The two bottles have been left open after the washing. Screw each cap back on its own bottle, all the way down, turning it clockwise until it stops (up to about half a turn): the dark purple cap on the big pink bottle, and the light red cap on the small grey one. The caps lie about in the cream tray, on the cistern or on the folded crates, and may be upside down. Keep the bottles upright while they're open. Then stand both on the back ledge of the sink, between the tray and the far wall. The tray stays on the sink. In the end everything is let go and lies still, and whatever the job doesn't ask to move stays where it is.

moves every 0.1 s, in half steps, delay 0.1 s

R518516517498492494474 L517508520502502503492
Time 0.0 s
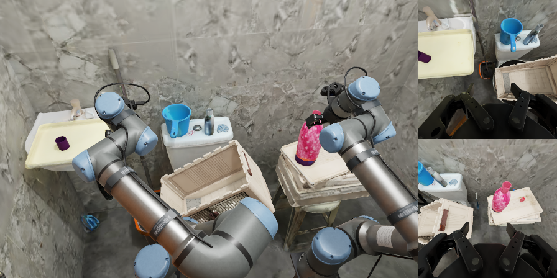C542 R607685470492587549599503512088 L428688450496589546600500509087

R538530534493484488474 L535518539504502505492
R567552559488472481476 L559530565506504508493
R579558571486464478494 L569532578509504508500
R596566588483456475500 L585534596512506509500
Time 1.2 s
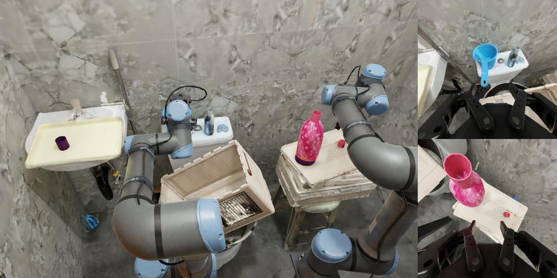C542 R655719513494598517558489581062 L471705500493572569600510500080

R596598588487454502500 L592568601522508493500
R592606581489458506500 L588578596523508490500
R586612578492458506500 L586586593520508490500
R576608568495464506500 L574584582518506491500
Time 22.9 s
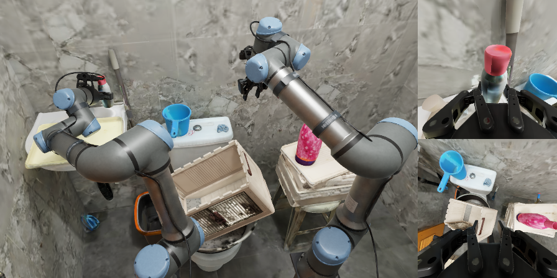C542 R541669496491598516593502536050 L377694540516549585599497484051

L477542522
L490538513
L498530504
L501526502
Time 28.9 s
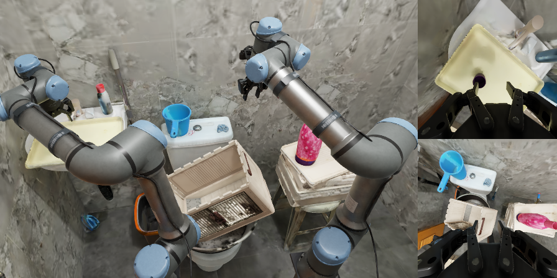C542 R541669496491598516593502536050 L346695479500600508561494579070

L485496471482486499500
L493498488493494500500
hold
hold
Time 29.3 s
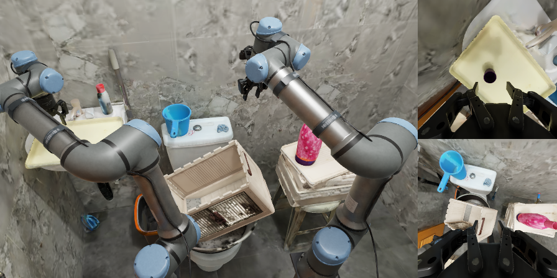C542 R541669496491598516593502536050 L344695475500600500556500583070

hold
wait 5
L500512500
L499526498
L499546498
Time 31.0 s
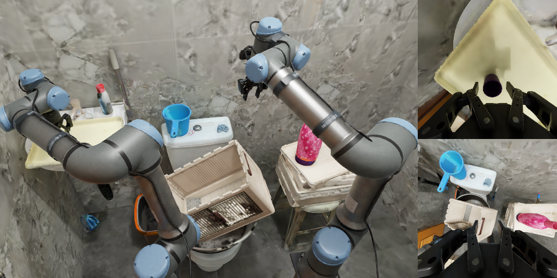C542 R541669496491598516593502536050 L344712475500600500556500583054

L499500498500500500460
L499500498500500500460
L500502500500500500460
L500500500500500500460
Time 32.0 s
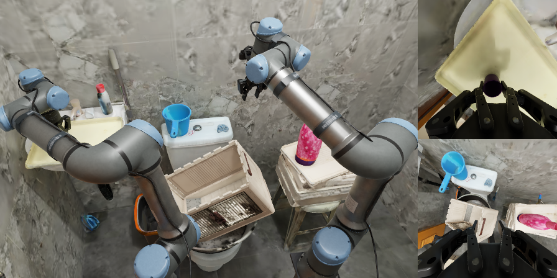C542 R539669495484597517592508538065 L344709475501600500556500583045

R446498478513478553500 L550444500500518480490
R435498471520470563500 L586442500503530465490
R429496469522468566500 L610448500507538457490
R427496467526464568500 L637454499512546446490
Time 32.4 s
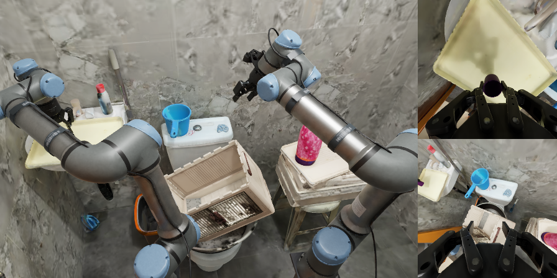C542 R527669490447582521576535555070 L358699474520598500568487572045

R429496469529462565500 L649458498511548442490
R433496468534458562500 L657462499514544439490
R433496468536458558500 L660460499517540440490
R433496468540458553500 L659460498521534439490
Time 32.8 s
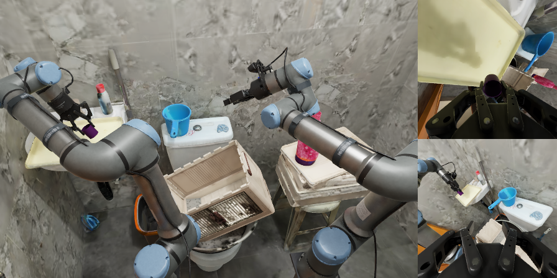C542 R514668485415550516542546579070 L385692473554584497574454549045

R431500469541458551500 L659458498523530440490
R433500468546456548500 L658458496524522442490
R434502469548456547500 L659458498525518443490
R441500472547460539500 L658458496526512445490
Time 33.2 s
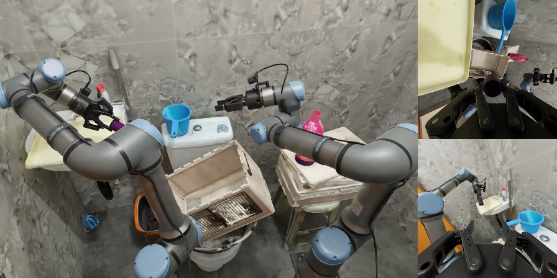C542 R502668479402518500505528596070 L414685473581559497557423529045

R447500473544464535500 L657460499527508447490
R459500479535472526500 L656460497525500451490
R467502483528478521500 L657458499525496453490
R482500493516488511500 L656458497523490458490
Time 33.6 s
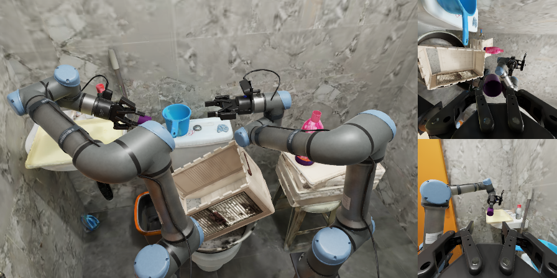C542 R494668475401501483483503599070 L443677472595530503529405514045

R492500496505494504500 L656458497523488460490
L642464498517484467490
L629466498515484471490
L600474500510486480490
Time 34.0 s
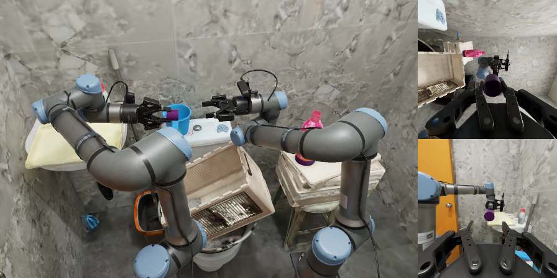C542 R493668474402500481481501598070 L469670472599507514506400504045

L582480498509488486490
L543490500504494492490
L520496500
hold
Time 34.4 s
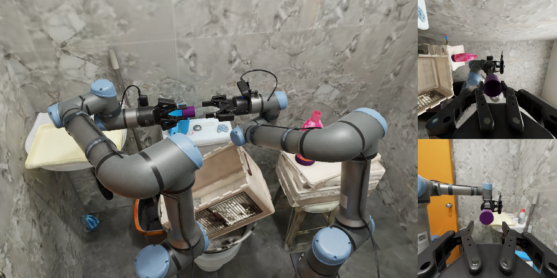C542 R493668474402500481481501598070 L479668472598499519499400501045

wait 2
R489500498
R479500496
R463498491503502500500
R456498488
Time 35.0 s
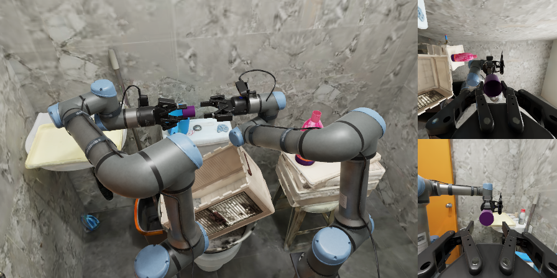C542 R490668474402500481481501598070 L479668472598499519499400500045

R450498487
R453496488
R460500490
R468500491
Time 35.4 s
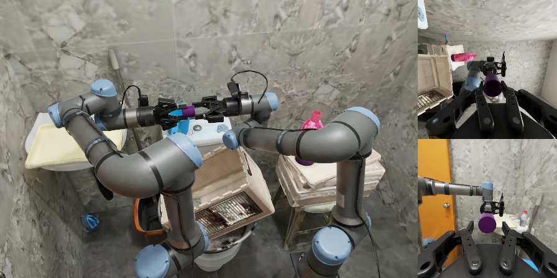C542 R481667472402500481481500598070 L479668472598499519499400500045

R484500495500500500460
R493498498500500500460
R500500500500500500460
R500500500500500500460
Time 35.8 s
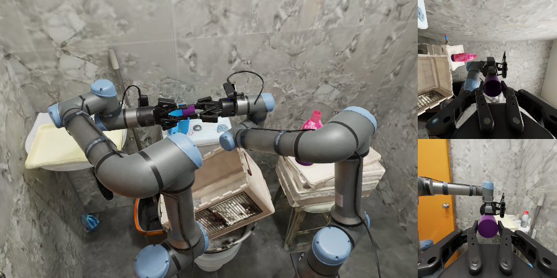C542 R479667471402500481481500598045 L479668472598499519499400500045

R500500500500500500460
R499500498500500500460
R499500498500500500460
hold
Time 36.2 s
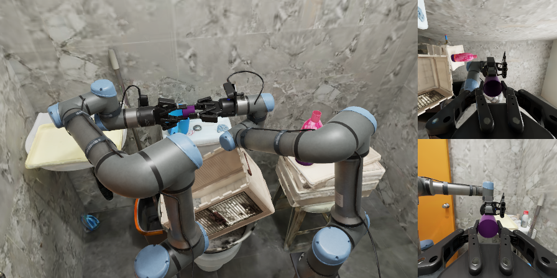C542 R479667471402500481481500598045 L479668472598499519499400500045

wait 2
L499500498500500500516
L499500498500500500516
L499500498500500500516
L500500500500500500511
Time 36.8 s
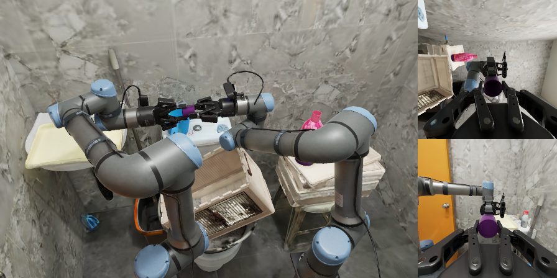C542 R479667471402500481481500598045 L479668472598499519499400500061

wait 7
L492500499
L483500498
R507500502502502499490 L470500493501500504500
R515500506502504499490 L461498492503502508500
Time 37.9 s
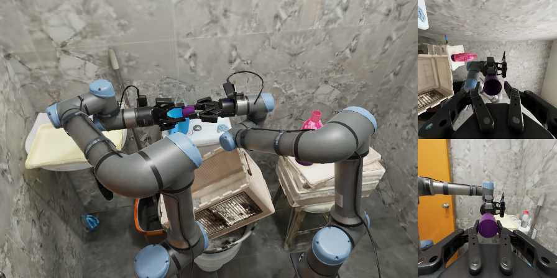C542 R479667471402500481481500598045 L477668471598500519500400500060

R540504517508512494490 L466496491507508520510
R564506525512520489490 L475492494510514530510
R601508537517530480490 L506488498516518548509
R624506544521536474490 L530484503522520559500
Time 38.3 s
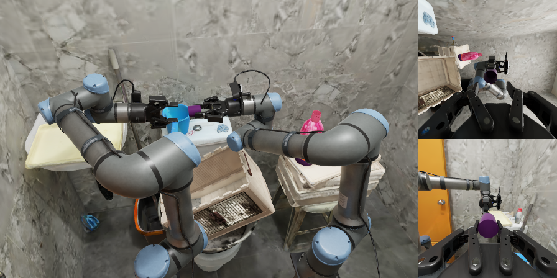C542 R489669475401508492492494600045 L472667470598516512517402494070

R647506555525538466490 L554480505531518567500
R652504555525536461490 L559480508535514569500
R658502556523530455490 L564478509542506569500
R657500555524528452490 L563478510544500565500
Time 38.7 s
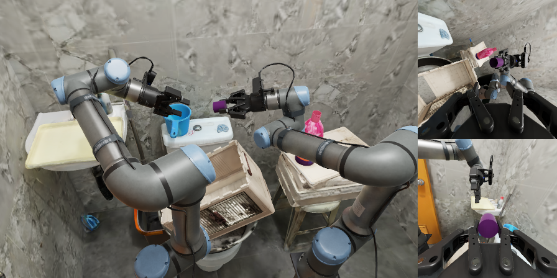C542 R516670484406530517511479597045 L482663472583554511555421471070

R657498555520522447490 L562480509548494557500
R657496555519518446490 L560480510550492550500
R658498553512510443490 L557480509552488539500
R658502553511506442490 L554480509554486532500
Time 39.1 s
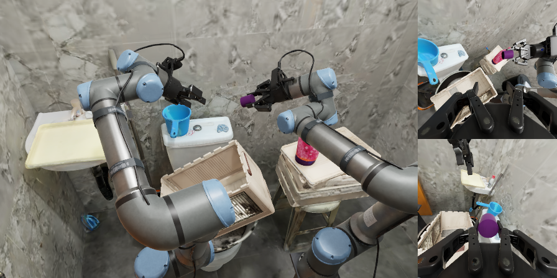C542 R545670494424557533512463592045 L492659474561571536577456454070

R657506552505500441490 L552482509556486521500
R657508552503496440490 L549480508556486515500
R657518552495490441490 L546480508555488506500
R657522552493486440490 L546480508555488503500
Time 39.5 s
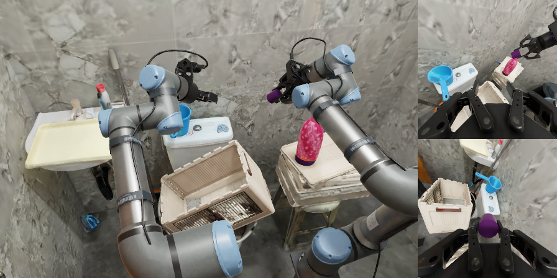C542 R573671503450580533496460591045 L501655476549559564585482451070

R654532551485480444490 L543482507553492497500
R654536551482478446490 L542484506552494493500
R650546549475472451490 L536486505546496491500
R649552548472470453490 L535488503543496490500
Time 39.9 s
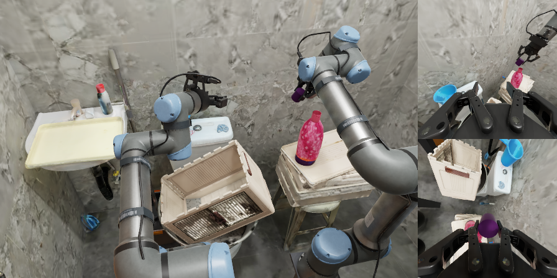C542 R601677512477596519471475592045 L509652477547532582587496451070

R635556543471470462490 L526490505531498491500
R623556540472472466490 L521494504524500492500
R595548529478478477490 L510498503512500496500
R574542524480482483490 L506502501
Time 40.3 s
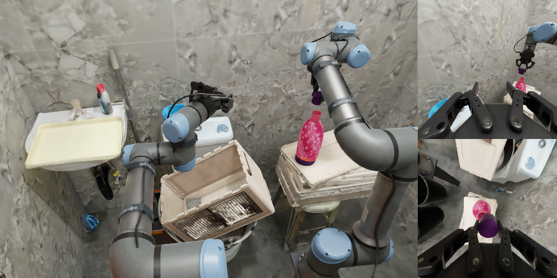C542 R623687519498600499452500587045 L512650477548516587588500452070

R540524513490492493490
R518512507495496496490
hold
hold
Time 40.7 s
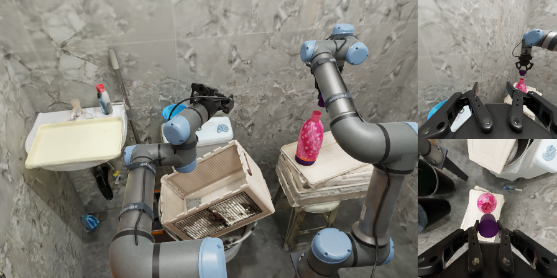C542 R628690521501600494448505585045 L513650477547515587588501452070

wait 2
R498500497
R495502496
R491504492
R488506491
R484506489
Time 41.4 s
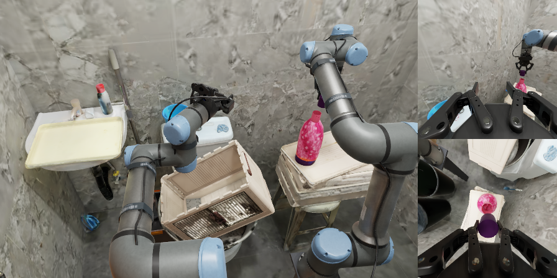C542 R627690520501600494448506585045 L513650477547516587588501452070

R482506489
R482508489
R483508488
R484508489
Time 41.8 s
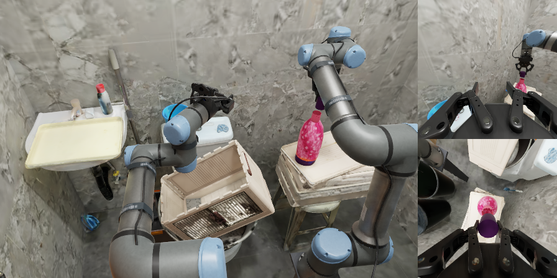C542 R624692518501600494448506585045 L513650477547516587588501452070

R484508489498500501490
R490512493
R492516493
R496520495
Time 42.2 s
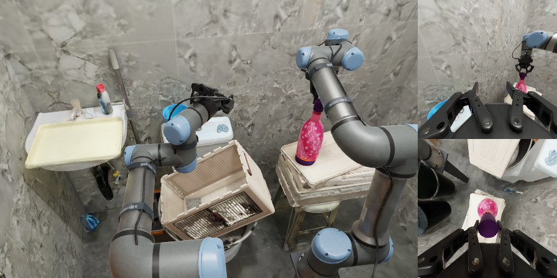C542 R623694516501600493448506585045 L513650477547516587588500452070

R496520498
R498520501
R498520501
R499522498
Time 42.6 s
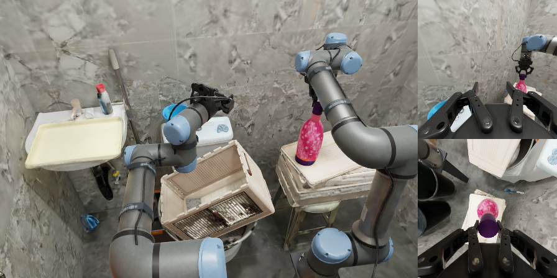C542 R622698516501600493448506585045 L513650477547516587588500452070

R499522498
R499522498
R500520500
R499518498
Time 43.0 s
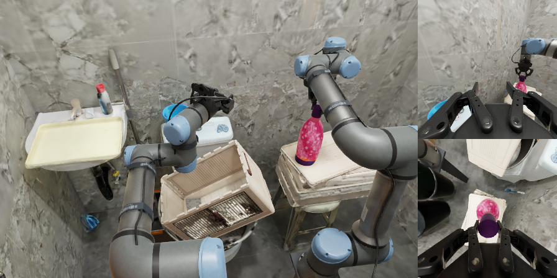C542 R622702515501600493448506585045 L513650477547516587588500452070

R500516500
R499514498
R500514500
R500512500
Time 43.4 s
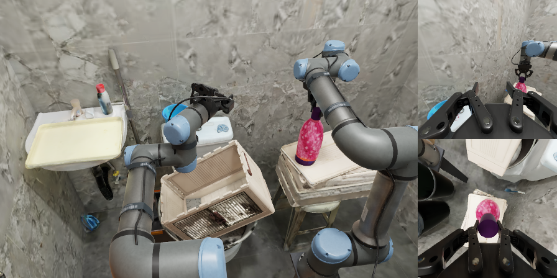C542 R622704515501600493448506585045 L513650477547516587588500452070

R500510500
R500510500
R499510498
R500508500
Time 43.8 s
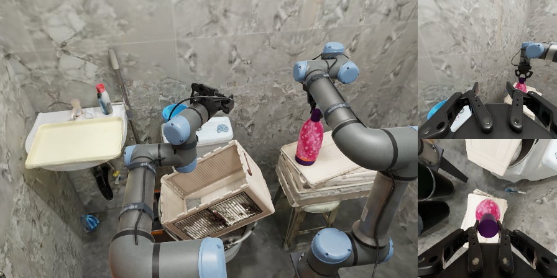C542 R622706515501600494448506585045 L513650477547516587588500452070

R499510498
R500500500
hold
hold
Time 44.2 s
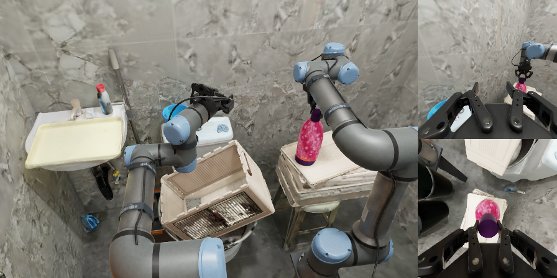C542 R622706515501600494448506585045 L513650477547516587588500452070

hold
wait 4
R500502500502516499490
R500502500502532499490
R500504500503546498490
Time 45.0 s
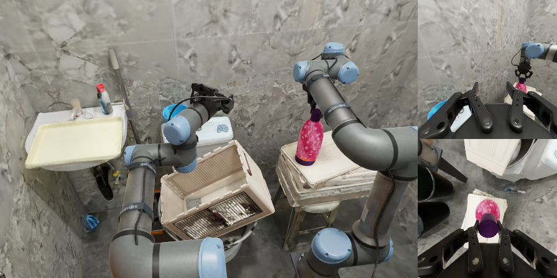C542 R622706515501600494456505590045 L513650477547516587588500452070

R500504500500546497490
R500504500500546497490
R500504500500544497490
R499504498500546497490
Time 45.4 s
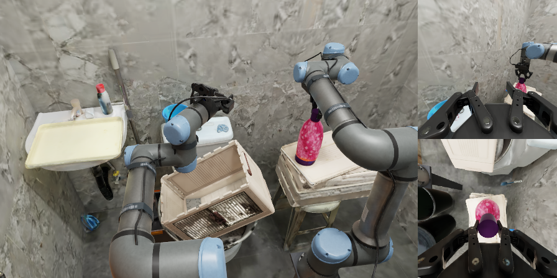C542 R622706515501600495483505598045 L513650477547516587588500452070

R499504498500546497490
R500504497500546497490
R499504498500544497490
R499504498500544497490
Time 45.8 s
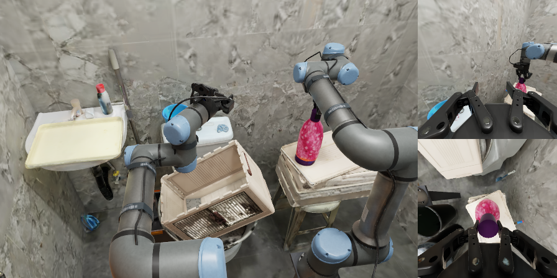C542 R622706515501600496512504599045 L513650477547516587588500452070

R500504500499546496490
R502504499499546496490
R502504499500546497490
R500504500500544497490
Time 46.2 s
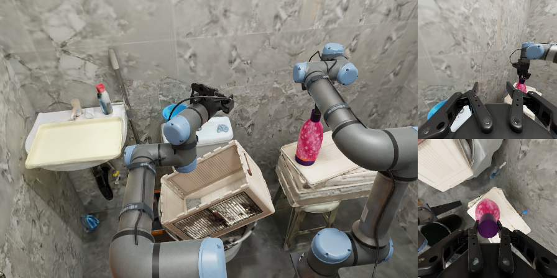C542 R622707515502600495540504591045 L513650477547516587588500452070

R500504500500546497490
R500502500500546497490
R500502500500546497490
R500504500502544499490
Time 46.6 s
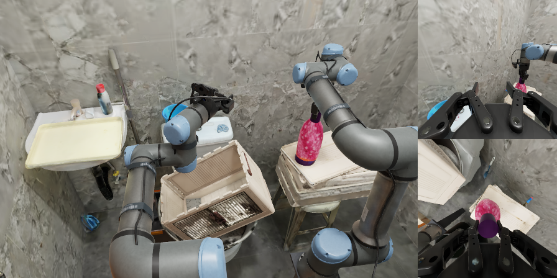C542 R622707515502600495565503576045 L513650477547516587588500452070

R500504500500544497490
R500504500500544497490
R500502500500546497490
R500504500502546496490
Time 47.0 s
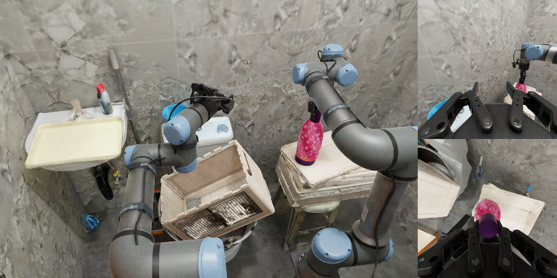C542 R622708515502600495584502555045 L513650477547516587588500452070

R500504500502546496490
R502506499500544497490
R502506499500544497490
R500506500500546497490
